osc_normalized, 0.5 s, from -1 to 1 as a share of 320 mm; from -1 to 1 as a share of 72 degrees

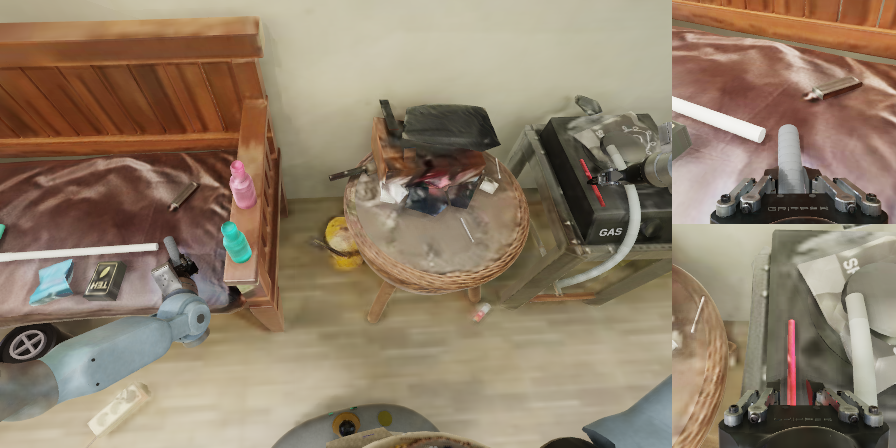R 525 -754 143, 46 -8 -88, -17 -99 0, 28. L 618 346 22, 78 24 -58, 30 -95 0, 25. Camera 120 27 939, 48 -11 -87, -23 -97 0

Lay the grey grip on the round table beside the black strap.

[-0.089, 0.012, 0.187, 0.000, 0.002, 0.002, 0.46, -0.043, -0.005, 0.220, 0.003, -0.001, -0.022, 1.00]
